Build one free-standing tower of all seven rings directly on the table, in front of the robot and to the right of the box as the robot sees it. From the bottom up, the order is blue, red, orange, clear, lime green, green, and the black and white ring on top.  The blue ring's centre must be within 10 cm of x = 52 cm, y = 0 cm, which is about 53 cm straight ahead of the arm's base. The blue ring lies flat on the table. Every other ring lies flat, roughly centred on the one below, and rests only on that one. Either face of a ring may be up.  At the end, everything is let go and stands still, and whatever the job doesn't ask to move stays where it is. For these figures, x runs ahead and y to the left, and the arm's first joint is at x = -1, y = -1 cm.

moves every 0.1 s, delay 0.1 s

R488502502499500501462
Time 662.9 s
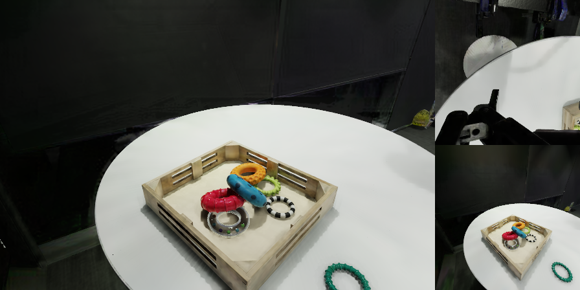C529 R639539335471595490421470446088e679453225

R476504505498500502462
R462506508497500504465
R453508511497500504474
R450509513496500504483
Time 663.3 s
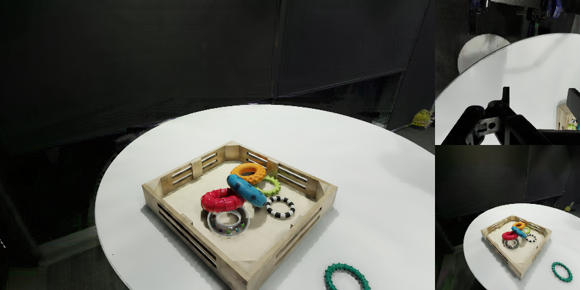C529 R633540335468594488423467446062e679452228

R463506511497501502492
R464505513497501502500
R461503515497502503500
R454502516497502504500
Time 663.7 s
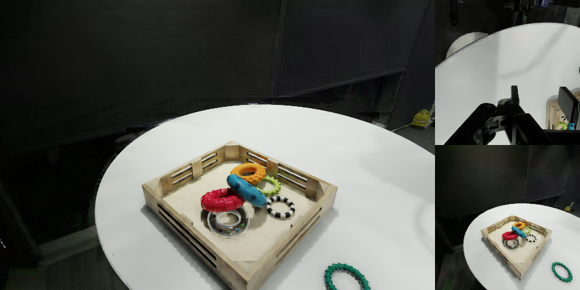C529 R621543336465592484425462446049e678449236

R464501514497502503500
R463503515497501502500
R460503516497501503500
R453504517497501503500
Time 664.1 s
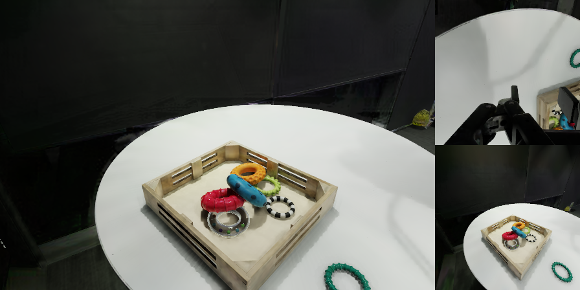C529 R612544338462591482426459447049e675446242

R463503515498501502500
R461504515497501502500
R459504516497501503500
R453504517497501504500
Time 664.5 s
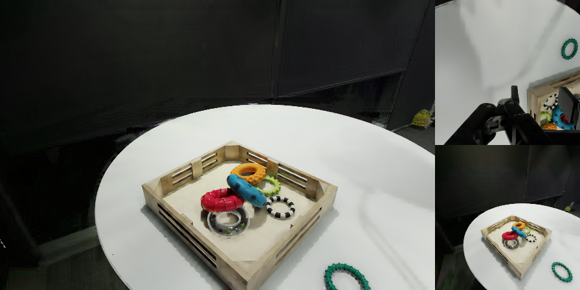C529 R599546341459589479428454448049e670444251

R462503515498500503500
R461505516498499503500
R458505517498499504500
R453505518498499505500
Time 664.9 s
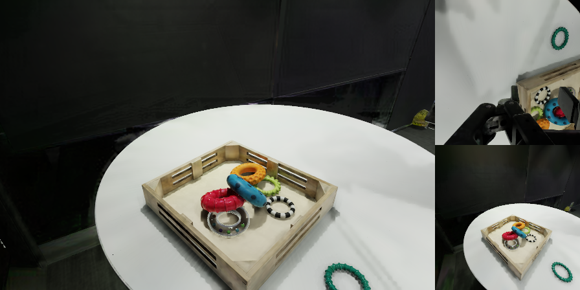C529 R588548343456586476429450450049e664443258

R462505516499499503500
R461506516499499503500
R457506517498499504500
R451506518498499505500
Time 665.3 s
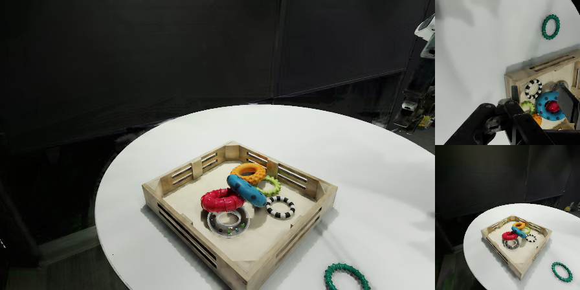C529 R578550345454585474431447451049e658443265

R461505516499499504500
R460506516499499503500
R457506517498499504500
R451506517498499505500
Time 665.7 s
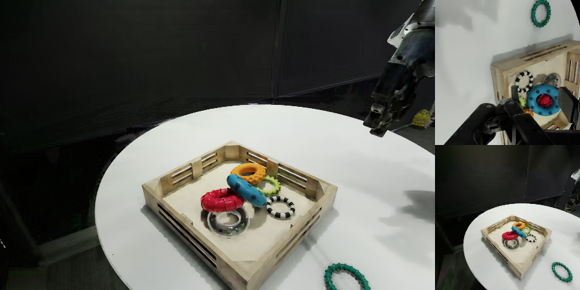C529 R566552347450582471433442453049e649444272

R461505515499498504500
R459506514498498504500
R457506514498498504500
R451505515497498505500
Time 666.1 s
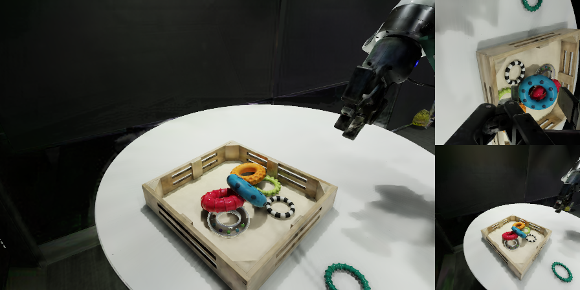C529 R555554350447579469435439454049e641446277

R461503512497498504500
R459506511497498505500
R456507510496498505500
R451508509496497506500
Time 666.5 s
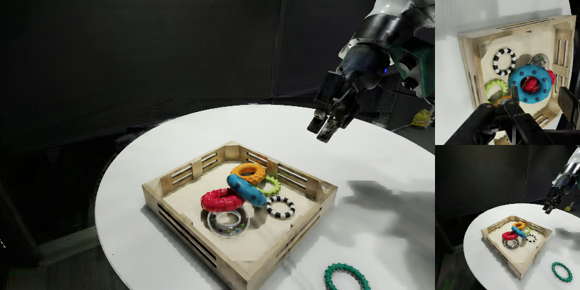C529 R544556352445577468437436455049e633449282

R460506508497497505500
R461510506497497505500
R463510504497498505500
R463510503497498505500
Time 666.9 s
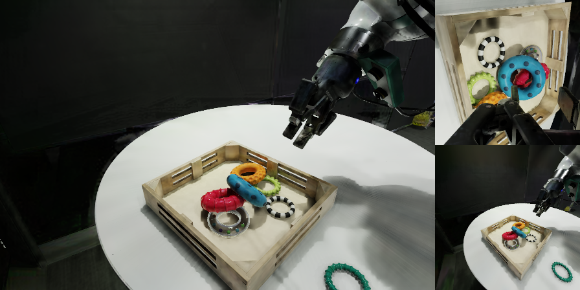C529 R533560353443574465440433456049e626453287

R466509503497498504500
R471507503498498504500
R476506502498498503500
R481504501499498503500
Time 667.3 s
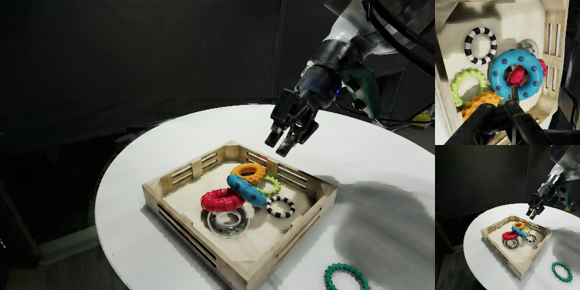C529 R525564353441572463442431458049e621457290

R483503501499499503500
R485502500499499503500
R486502500499499503500
R486502500
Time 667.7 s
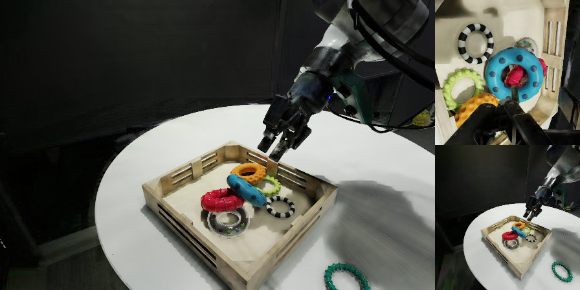C529 R522566352441571462443430458049e619459291

R486502501
R487501502
R489500503
R491498503
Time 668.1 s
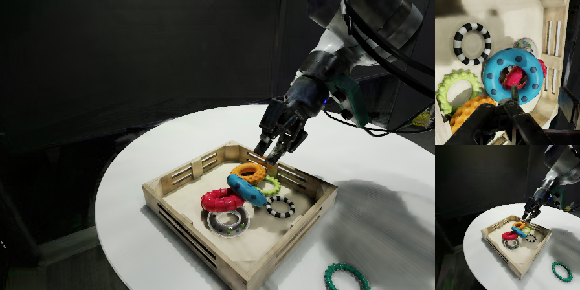C529 R520567351441570461443429459049e618459292

R493497503
R493497503
R494498503
R496499502
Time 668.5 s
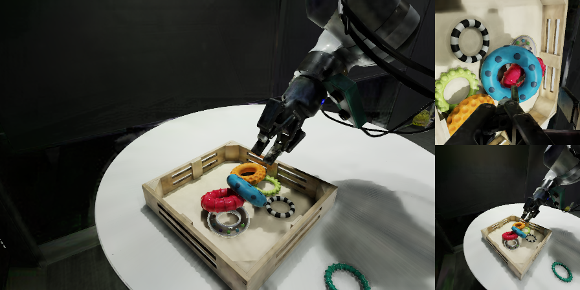C529 R519567352440570461444429458049e617460292

R498500501
hold
hold
hold
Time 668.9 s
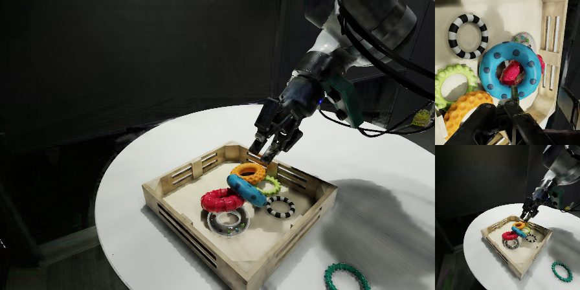C529 R518567352440570461445428458049e616461293

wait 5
R492507493501500499500
R484514488
R484515488
R482520490503502498500
R483521494504502498500
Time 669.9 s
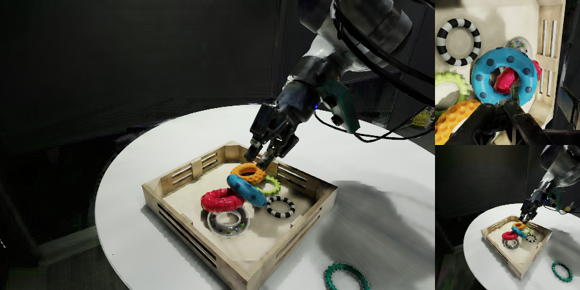C529 R514569349440569460445428458049e615461292

R484520496504502498500
R486518497503502498500
R488516499503502498500
R489514501503502499500
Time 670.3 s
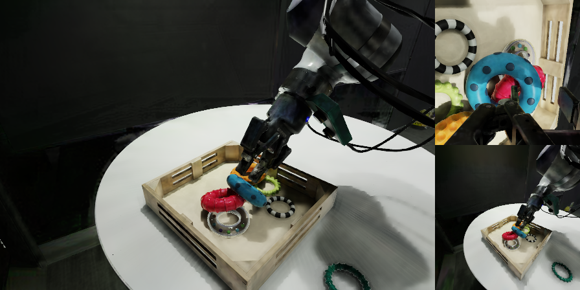C529 R510574345441570460444429457049e612463292

R492510503503503499500
R493509503503502499500
R493509503503502499500
R492509502502502499500
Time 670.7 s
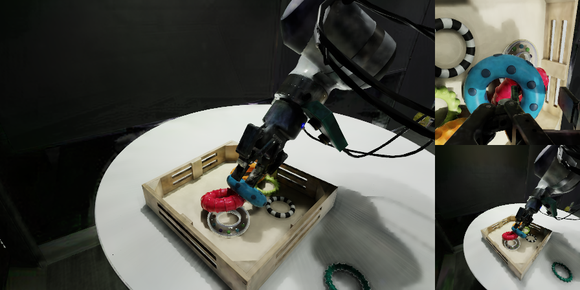C529 R508576344441571461444429457049e610464292

R492511502502502499500
R493510502503502499500
R495508504503502499500
R496505504503502499500
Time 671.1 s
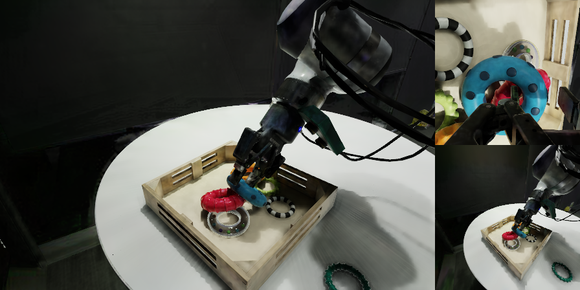C529 R507578344441571461444429457049e609465293

R497504505503502499500
R497503505503502500500
R498504505502502499500
R498503503
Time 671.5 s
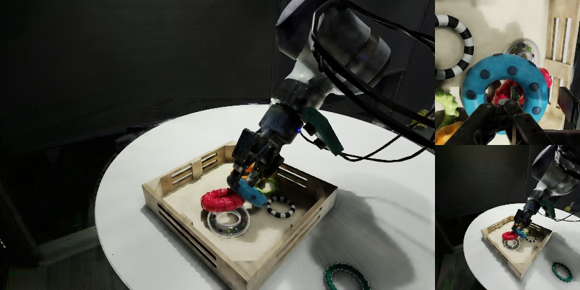C529 R507578344441571462443430457049e609465293

R499503502
hold
hold
hold
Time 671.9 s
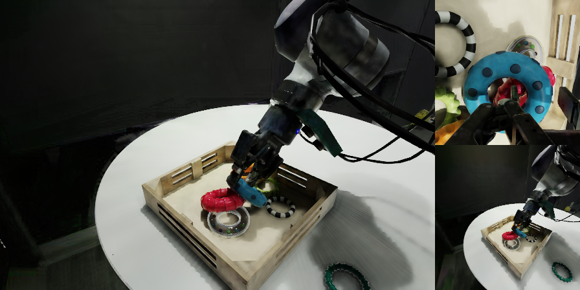C529 R506579345441572463443431456049e609466293

hold
hold
R500499500500500500460
R500499500500500500460
R500500499500500500460
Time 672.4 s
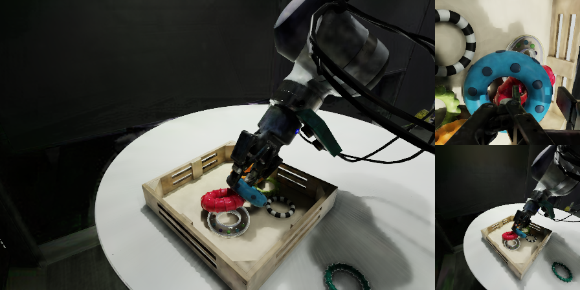C529 R506579345441572463443431456041e609466293

R501500499500500500463
R501500499500500500471
R501500499500500500471
R501500499500500500471
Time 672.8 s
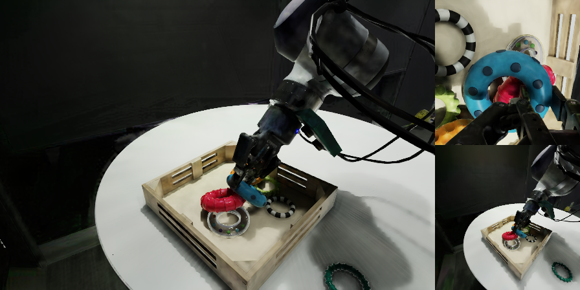C529 R506579345441572463443431456029e609465292

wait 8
R500491498
R499482496
R508467497502500497490
R518454498504499494490
R534460503506498491490
R546472506507498489490
